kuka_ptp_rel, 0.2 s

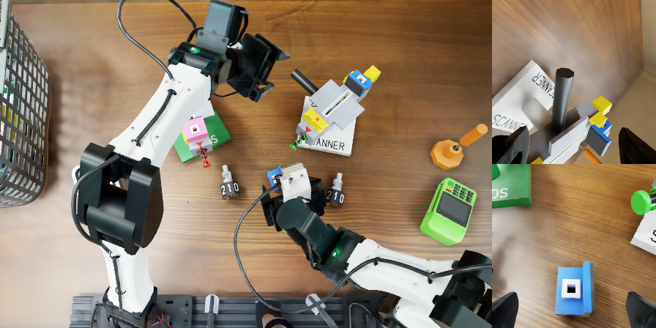R joints 54 82 20 21 27 21, 253 -37 63, 77 28 -57, 34 -94 1, 77. L joints -21 118 98 -33 29 -78, 465 -21 167, 33 -65 -69, 59 -43 69, 61. Camera 30 32 906, 30 1 -95, 0 -100 -1

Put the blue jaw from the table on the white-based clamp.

R: GRIP(77.9)
L: PTP_REL {A1 -0.13, A2 2.93, A3 1.90, A4 -0.11, A5 1.34, A6 2.10}
L: GRIP(61.8)
